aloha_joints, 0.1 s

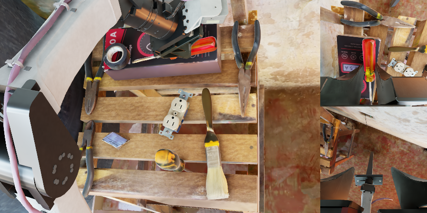R joints -10 86 110 -88 -5 -9, 271 -349 316, 44 0 -90, -1 -100 -1, 87. L joints -30 119 97 -58 28 69, 342 50 90, -11 -49 -86, -98 20 1, 23. Camera 6 12 685, 37 19 -91, -25 -92 -29
[-0.531, 2.076, 1.695, -1.017, 0.497, 1.198, 0.27, -0.181, 1.492, 1.913, -1.538, -0.085, -0.151, 1.00]

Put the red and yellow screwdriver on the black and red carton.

[-0.525, 2.072, 1.665, -1.002, 0.496, 1.205, 0.00, -0.181, 1.492, 1.913, -1.538, -0.085, -0.151, 1.00]
